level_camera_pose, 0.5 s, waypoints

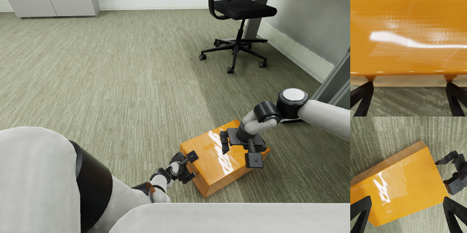R 224 511 344, -2 100 2, -100 -2 0, 89. L 82 785 438, 58 68 45, 48 17 -86, 89. Base. Camera 895, 1 70 71, 100 -2 0
R556628336498600502400498500089 L520696359558568545548517414089 B500500500

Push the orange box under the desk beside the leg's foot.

R556628336498600501400498500089 L523696365560568543544517412089
